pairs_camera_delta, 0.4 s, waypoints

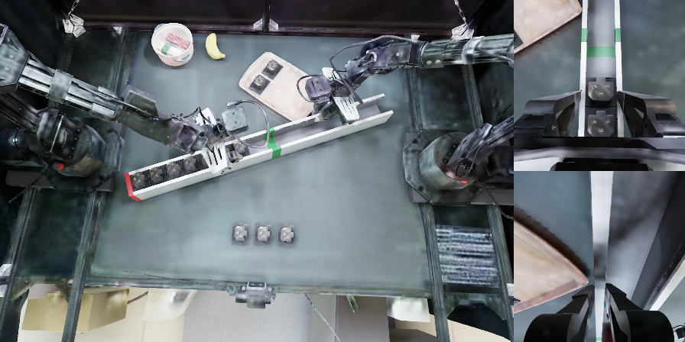R 156 -144 839, -46 41 78, 33 90 -29, 8. L -52 -59 791, 53 7 85, 32 91 -27, 47. Camera 813, -1 -30 -96

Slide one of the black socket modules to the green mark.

R: grip=-8 | L: position x=+3 y=-1 z=-4 rotation rx=+0.1 ry=+0.7 rz=-0.2 grip=+1
